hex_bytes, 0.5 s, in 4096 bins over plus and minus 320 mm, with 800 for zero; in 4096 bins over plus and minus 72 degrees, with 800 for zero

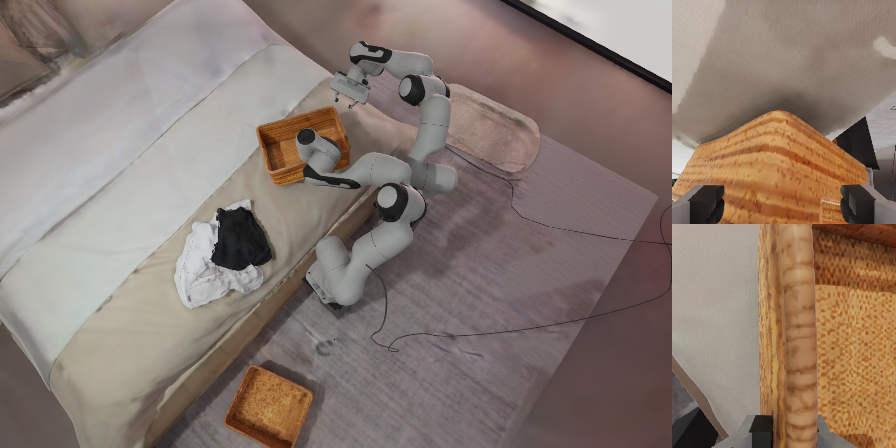R -109 1372 811, 0 98 19, -30 -18 94, 12. L 37 1413 1173, -45 49 -75, 87 5 -50, 65. Camera 2010, 0 94 35, 100 0 0

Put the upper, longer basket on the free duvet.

79977E8D68277FB803FFF8027FF802800800800270
